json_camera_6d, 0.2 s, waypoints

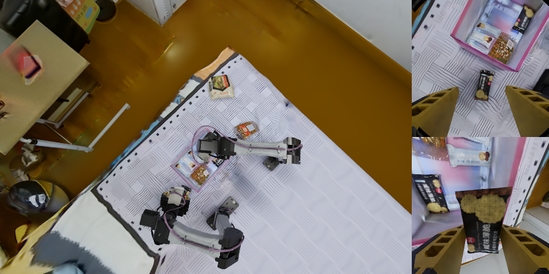R 29 26 942, -20 -12 97, -73 -64 -23, 51. L -138 289 885, 9 -30 95, 98 22 -2, 78. Camera 1085, 0 -12 -99
{"right": {"position": [0.029, 0.026, 0.942], "rotation": [-0.655, 0.755, -0.042, -0.728, -0.645, -0.232], "gripper": 0.051}, "left": {"position": [-0.138, 0.289, 0.885], "rotation": [0.202, -0.927, -0.316, 0.975, 0.220, -0.021], "gripper": 0.078}}

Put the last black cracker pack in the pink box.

{"right": {"position": [0.001, 0.034, 0.924], "rotation": [-0.684, 0.725, -0.082, -0.668, -0.668, -0.328], "gripper": 0.049}, "left": {"position": [-0.141, 0.317, 0.900], "rotation": [0.369, -0.872, -0.321, 0.912, 0.406, -0.055], "gripper": 0.078}}
